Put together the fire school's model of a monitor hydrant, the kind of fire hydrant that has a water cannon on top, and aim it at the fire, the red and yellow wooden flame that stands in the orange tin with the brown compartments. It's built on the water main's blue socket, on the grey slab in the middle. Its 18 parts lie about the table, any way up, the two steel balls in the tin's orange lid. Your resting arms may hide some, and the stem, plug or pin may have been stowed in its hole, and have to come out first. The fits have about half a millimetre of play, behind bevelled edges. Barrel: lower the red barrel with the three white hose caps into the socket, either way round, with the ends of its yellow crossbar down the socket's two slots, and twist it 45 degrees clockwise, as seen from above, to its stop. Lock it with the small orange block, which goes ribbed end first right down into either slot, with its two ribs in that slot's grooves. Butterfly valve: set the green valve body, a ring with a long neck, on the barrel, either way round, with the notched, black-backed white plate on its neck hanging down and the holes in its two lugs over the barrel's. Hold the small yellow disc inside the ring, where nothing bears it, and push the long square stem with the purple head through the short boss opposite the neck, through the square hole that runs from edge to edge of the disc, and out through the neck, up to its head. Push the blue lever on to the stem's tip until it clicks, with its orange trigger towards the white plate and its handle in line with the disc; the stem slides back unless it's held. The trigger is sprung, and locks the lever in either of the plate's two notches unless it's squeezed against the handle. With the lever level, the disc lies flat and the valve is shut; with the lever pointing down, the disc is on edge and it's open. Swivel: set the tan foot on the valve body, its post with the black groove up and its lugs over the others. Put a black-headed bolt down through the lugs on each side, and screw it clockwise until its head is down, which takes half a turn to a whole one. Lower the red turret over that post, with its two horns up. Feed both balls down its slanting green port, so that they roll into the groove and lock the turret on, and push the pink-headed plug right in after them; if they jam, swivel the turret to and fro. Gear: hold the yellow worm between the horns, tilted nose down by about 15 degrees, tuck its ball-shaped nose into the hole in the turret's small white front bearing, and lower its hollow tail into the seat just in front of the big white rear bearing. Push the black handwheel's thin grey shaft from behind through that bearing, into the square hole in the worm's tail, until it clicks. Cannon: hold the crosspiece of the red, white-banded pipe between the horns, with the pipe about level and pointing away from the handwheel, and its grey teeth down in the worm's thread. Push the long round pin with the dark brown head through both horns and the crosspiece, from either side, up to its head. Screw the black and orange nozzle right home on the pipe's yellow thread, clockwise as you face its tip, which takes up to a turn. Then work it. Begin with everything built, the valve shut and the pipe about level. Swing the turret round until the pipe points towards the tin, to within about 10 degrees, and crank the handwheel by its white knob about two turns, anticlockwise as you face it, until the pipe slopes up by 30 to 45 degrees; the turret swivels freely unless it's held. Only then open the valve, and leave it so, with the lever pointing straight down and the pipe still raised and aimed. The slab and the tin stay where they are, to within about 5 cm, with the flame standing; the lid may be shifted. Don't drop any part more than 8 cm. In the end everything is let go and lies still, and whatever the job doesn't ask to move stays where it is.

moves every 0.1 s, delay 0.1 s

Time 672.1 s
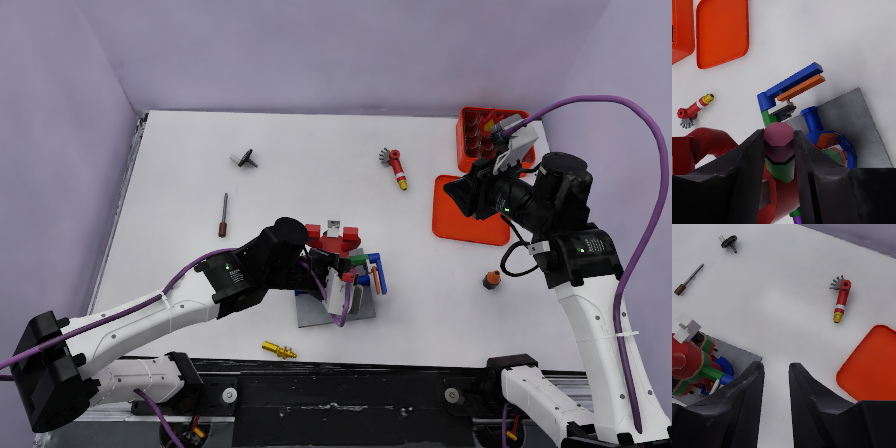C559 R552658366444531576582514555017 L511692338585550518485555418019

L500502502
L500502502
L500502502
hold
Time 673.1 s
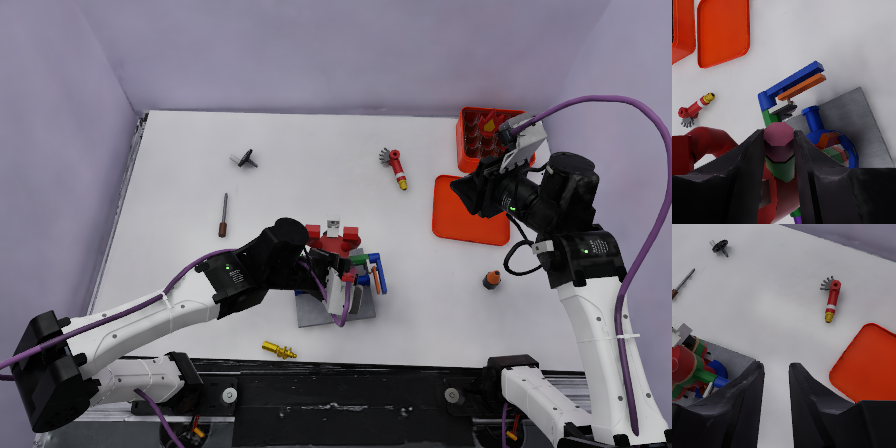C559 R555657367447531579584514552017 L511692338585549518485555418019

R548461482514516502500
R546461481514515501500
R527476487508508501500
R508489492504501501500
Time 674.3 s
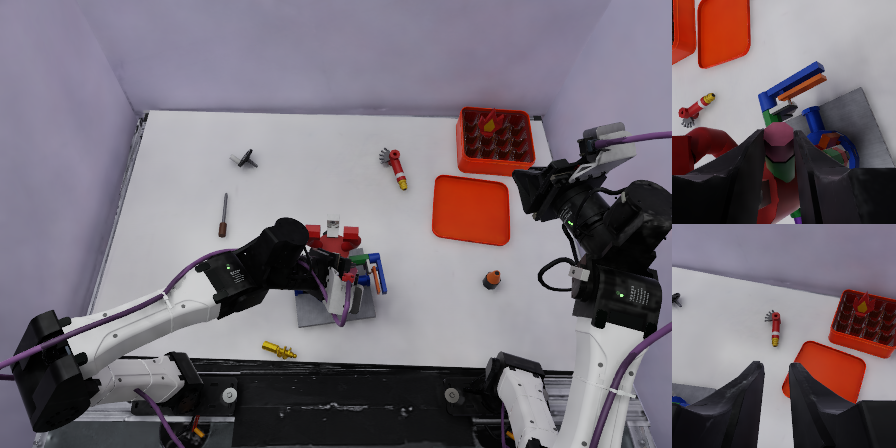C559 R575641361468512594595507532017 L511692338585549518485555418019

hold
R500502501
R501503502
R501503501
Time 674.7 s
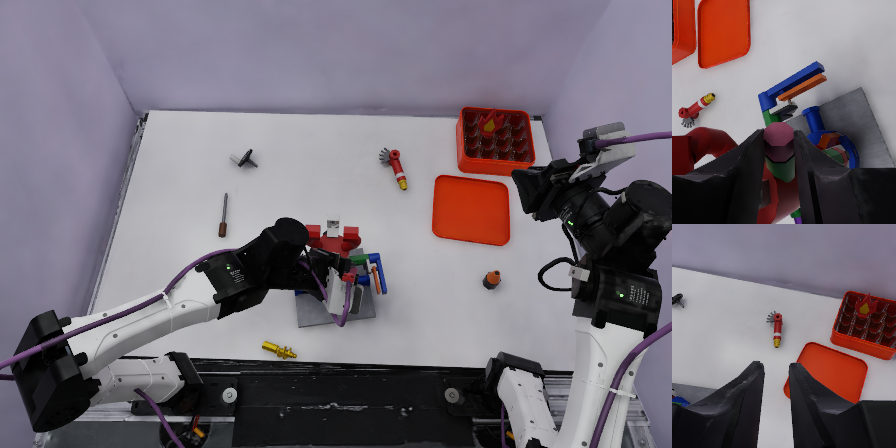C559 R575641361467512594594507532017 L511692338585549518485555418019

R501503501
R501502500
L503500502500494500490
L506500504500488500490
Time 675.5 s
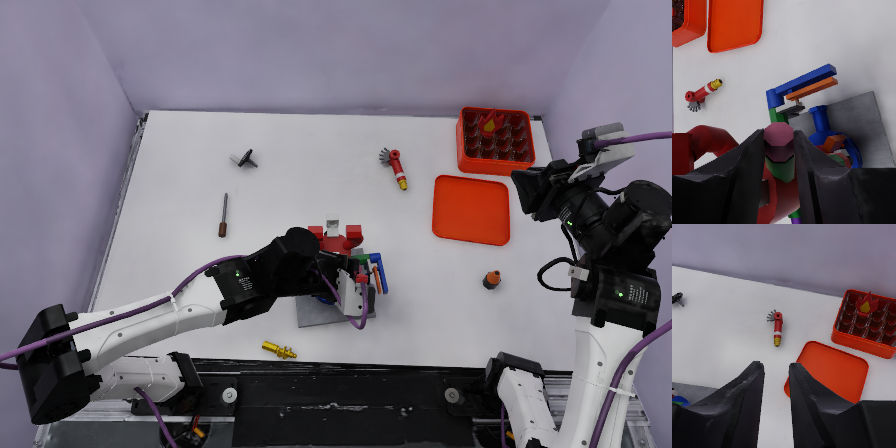C559 R575642361467512594594507532017 L514692339582549529494557418019

L506500518497469498490
L505500518497468498490
L503500518497468497490
L502500518497468498490
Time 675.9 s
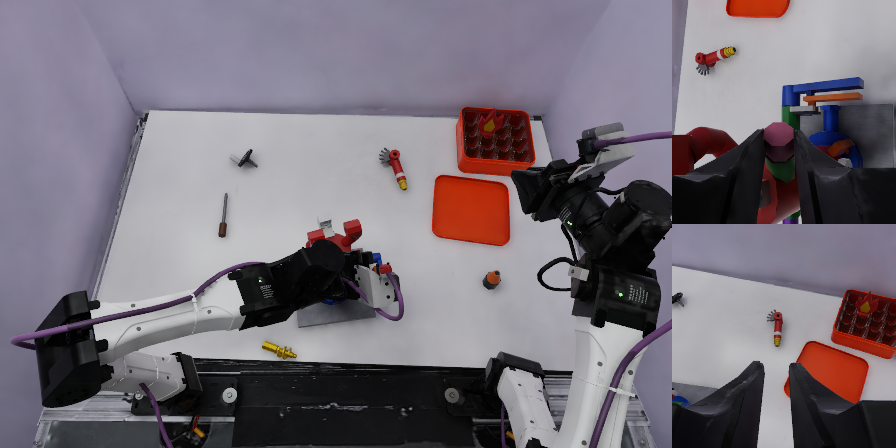C559 R575642361467512594594507532017 L517693344570550552518557420020

L497500517497471498490
L493501515497474498490
L490502513498476498490
L489503510497477499490
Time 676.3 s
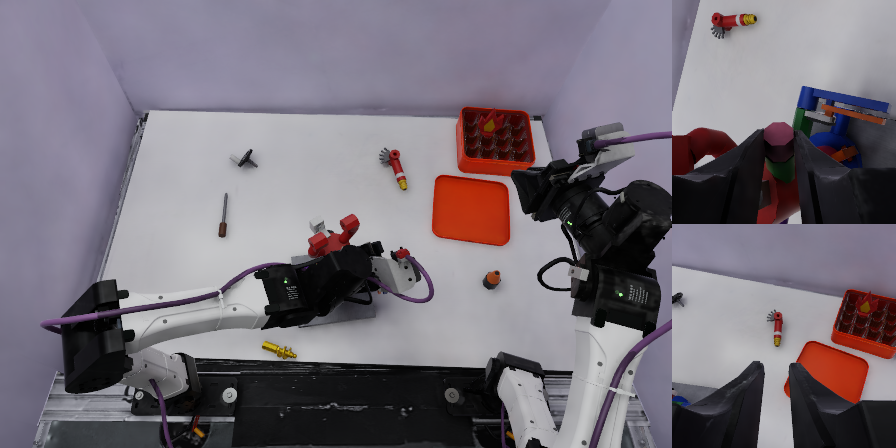C559 R575642361467512594594507532017 L518693348557549566536557426020

L489504511497475500490
L489504512497473501490
L494503512498474501490
L499501512499476500490
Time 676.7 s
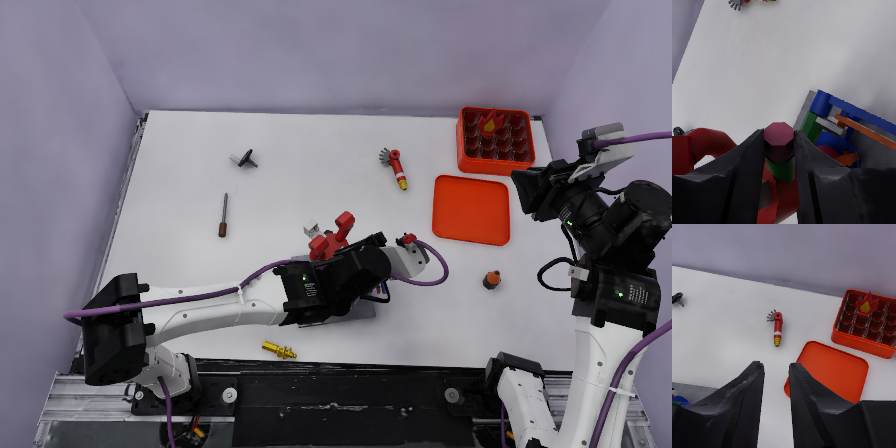C559 R575642361467512594594507532017 L518692352541549577553556436020

L497501512499475500490
L494500513498474499490
L492500513498472498490
L490500513499472497490
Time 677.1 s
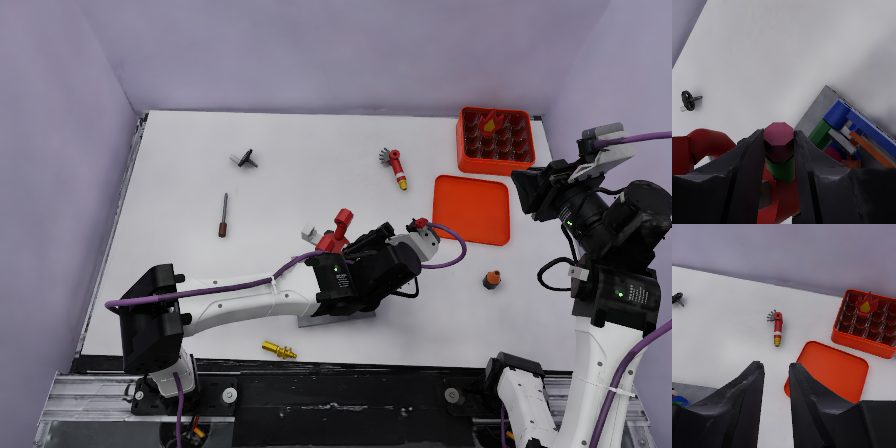C559 R575642361467512594594507532017 L518693357520550584565558450020

L489500513499471496490
L488500512499472495490
L489500509499478495490
L489500508499480495490
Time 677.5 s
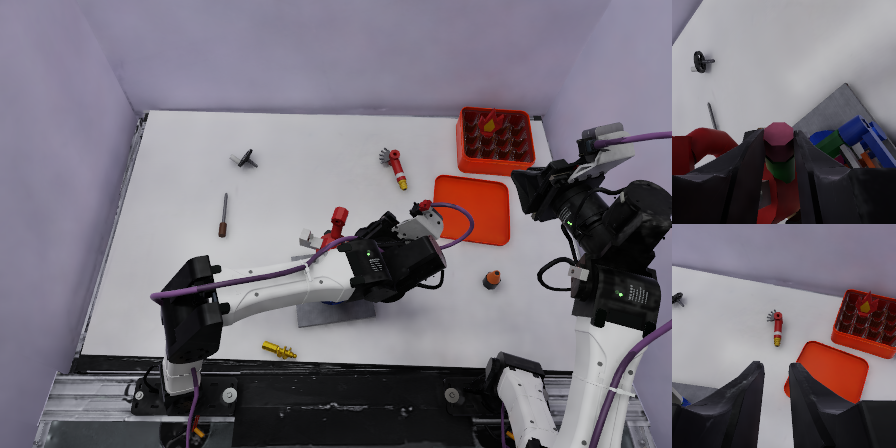C559 R575642361467512594594507532017 L517693360500549587573559466020

L489500507499481495490
L490500507499482495490
L489500506499481496490
L488500506500481495490
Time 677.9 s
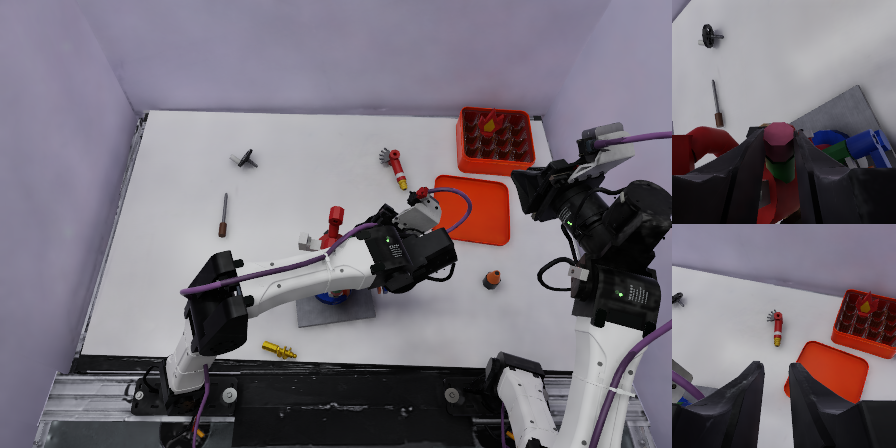C559 R575642361467512594594507532017 L515693363486549586578559479020

L490500504500484496490
L491500502500489496490
L493500500500493496490
L495500499499495496490
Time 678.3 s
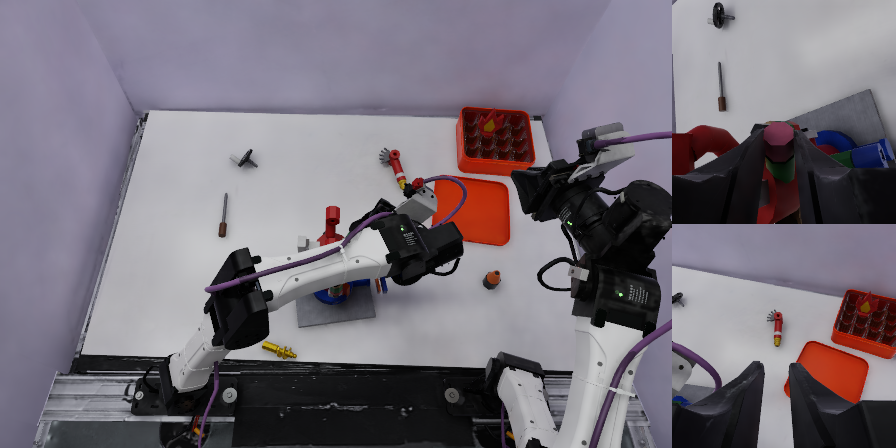C559 R575642361467512594594507532017 L513692365474549583581558491020

L497500500499497496490
L498500500499497496490
L499500500499498497490
hold
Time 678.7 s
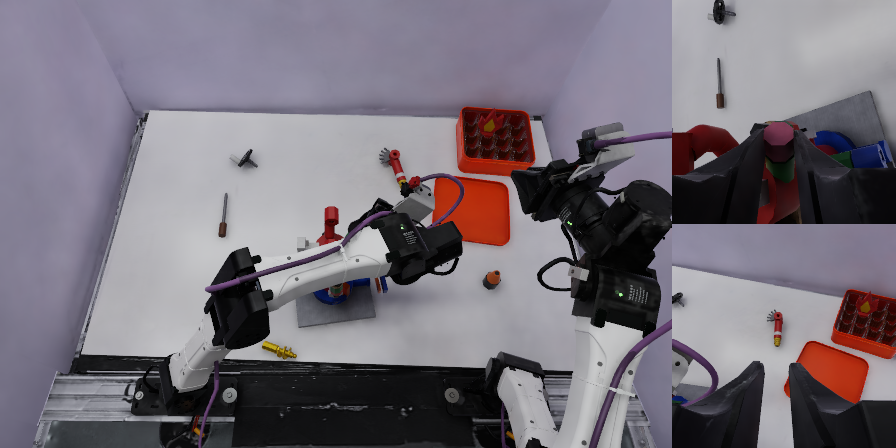C559 R575642361467512594594507532017 L513692365473549583582557493020

hold
hold
hold
hold
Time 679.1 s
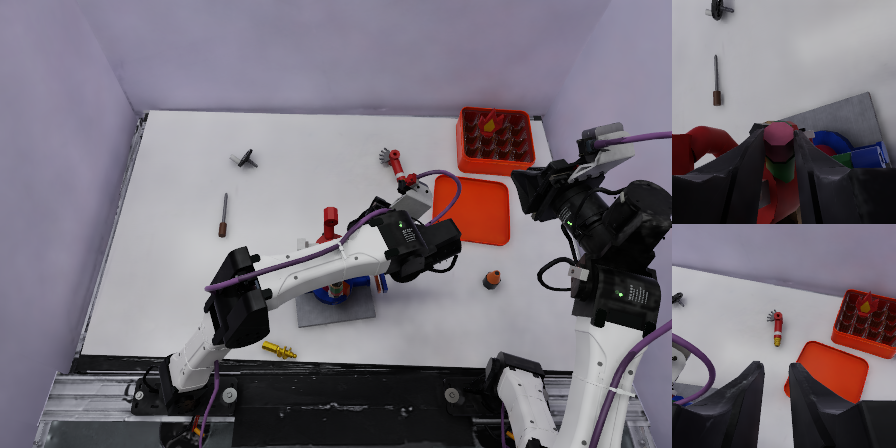C559 R575642361467512594594507532017 L512692365473549583583555495020

L501501499499501501515
L501501499499501501515
L501501499499501501514
L500497501
L500492502503500499500
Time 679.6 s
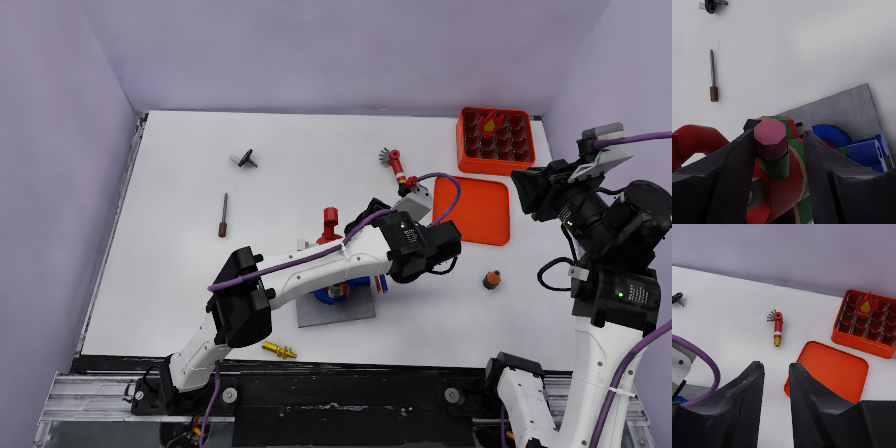C559 R575642361467512594594507532017 L512695364473552581583556492033

L500491502503500499500
L499491502503500499500
L501485495
L502479489503499500500
L507480486
L510489484502500500500
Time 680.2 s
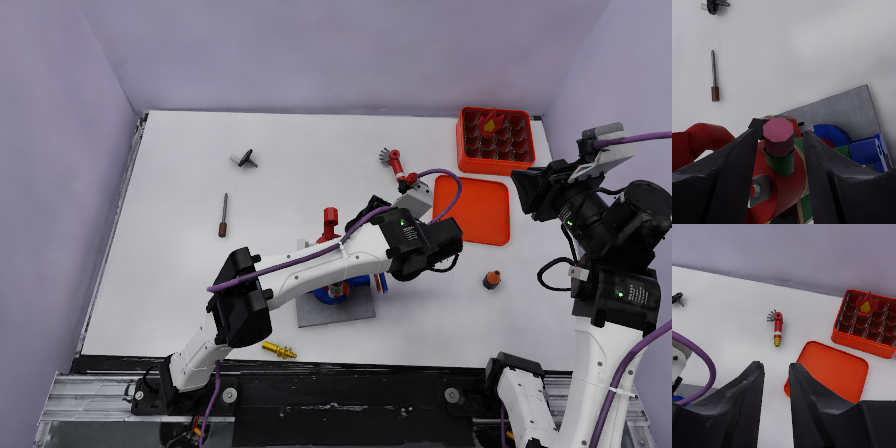C559 R575642361467512594594507532017 L513692364473552581584554493033

L508508476501500503500
L504520470500500505500
L501522466501499503500
L498524464501499503500
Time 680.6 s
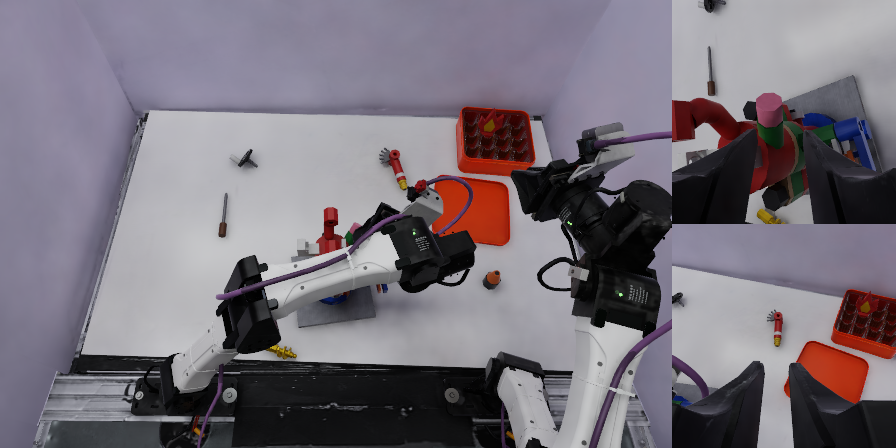C559 R575642361467512594594507532017 L517690357475552582585553492033

L494527463497499503500
L492525463494500501500
L494521468489501499500
L496517471485503497500
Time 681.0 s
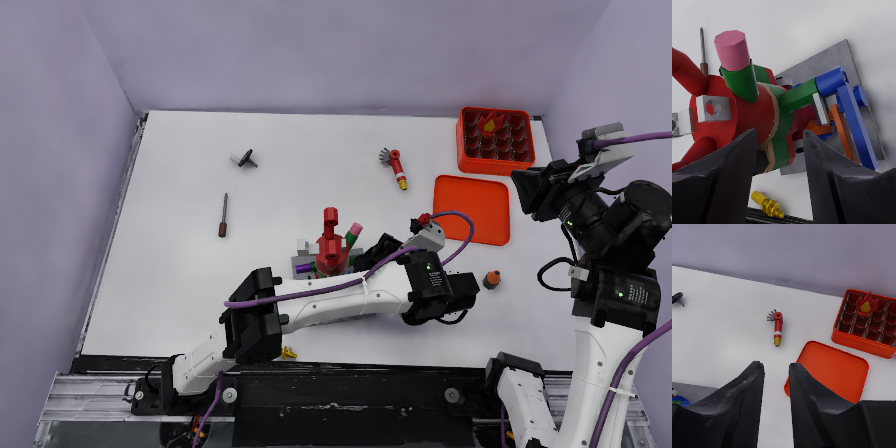C559 R575642361467512594594508532017 L516699347473553580581557489033

L501510475482504493500
L502508476481505493500
L502509474478508493500
L501513472475511494500
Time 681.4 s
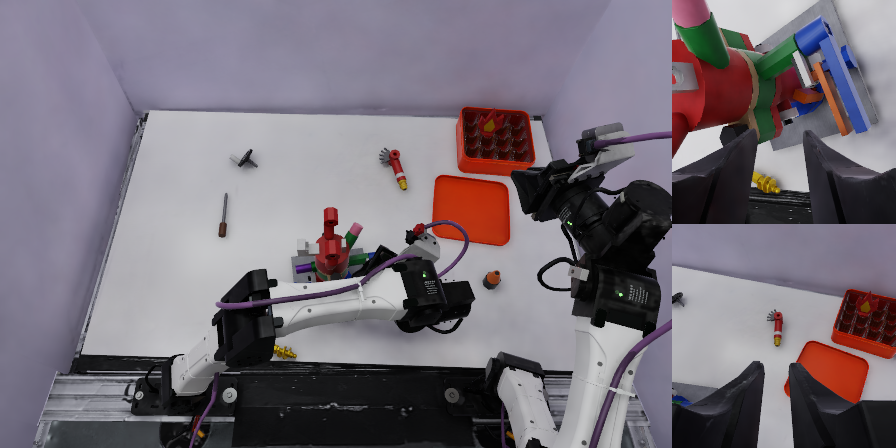C559 R575642361467512594594508532017 L516703341477565572583552479033

L500514471473513494500
L502511471473515492500
L503509473474517491500
L503508475474518490500
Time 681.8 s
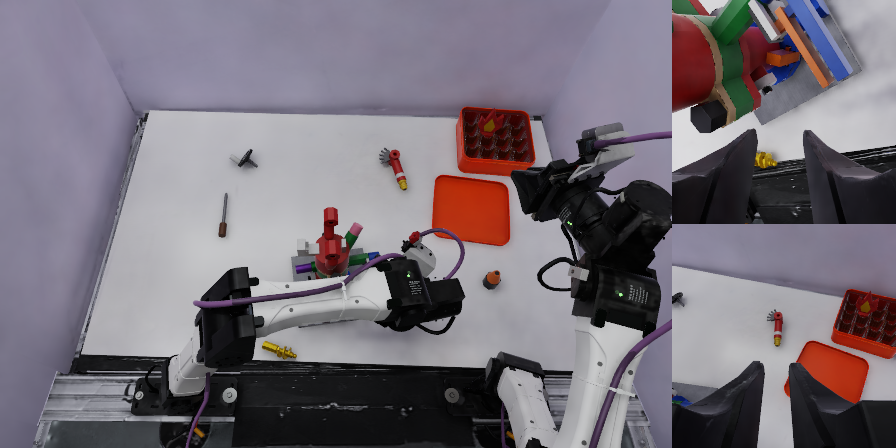C559 R575642361467512594594508532017 L515707334484579559581545462033

L504507476475519489500
L506507476476520488500
L506506476477521487500
L506505475478523486500
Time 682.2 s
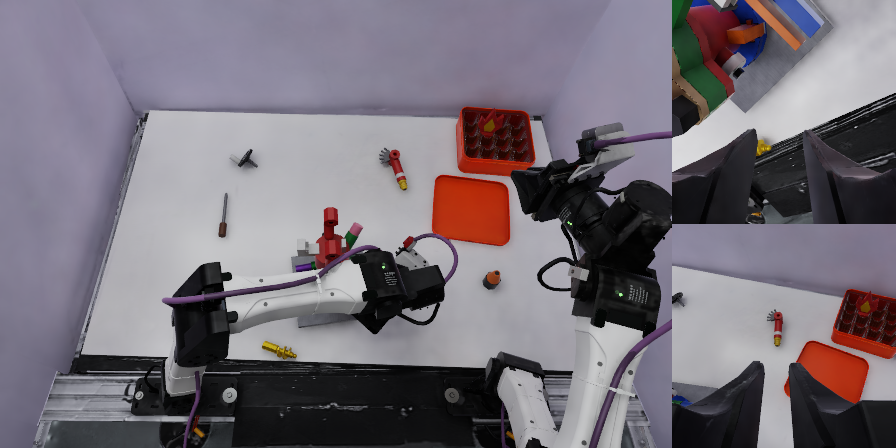C559 R575642361467512594594508532017 L514710328497591541577528442033

L507503476480524484500
L507501477481524483500
L508499478483525481500
L508498479484525480500
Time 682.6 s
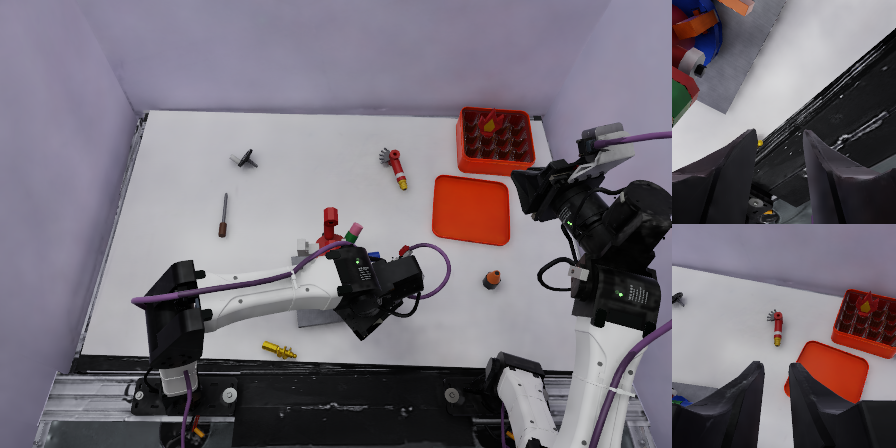C559 R575642361467512594594508532017 L512712322514597521565507424033

L507498479485526479500
L507497479487526478500
L507496480488527477500
L507495480490527476500
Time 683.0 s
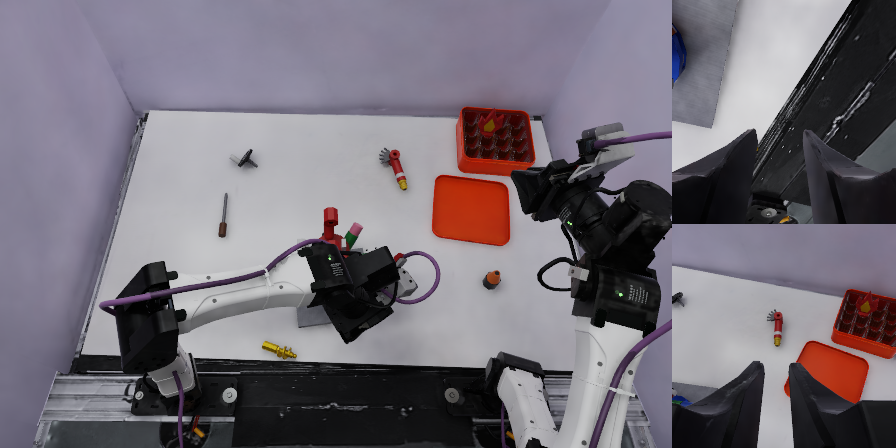C559 R575642361467512594594508532017 L510713318530595504548489413033

L506494481491527475500
L505494481493527474500
L504494482494526473500
L503493483496526472500
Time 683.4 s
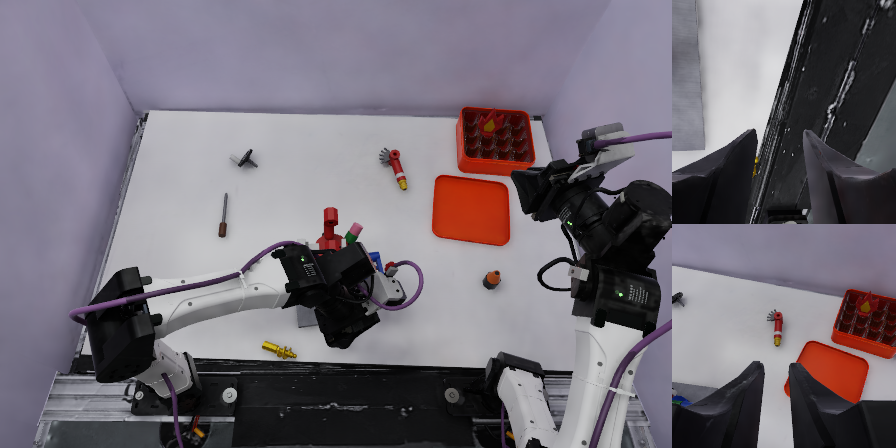C559 R575642361467512594594508532017 L508714314545589490527476407033

L503493484498525471500
L502492485499525470500
L497495486500522473500
L491498488500518476500
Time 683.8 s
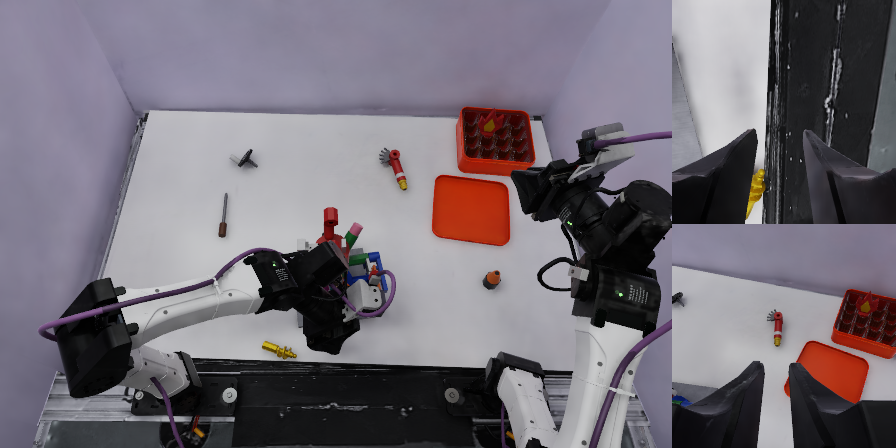C559 R575642361467512594594508532017 L505715312558579479504471404033

L488500488503518475500
L486501488505519473500
L482503490509520471500
L477505492512520470500
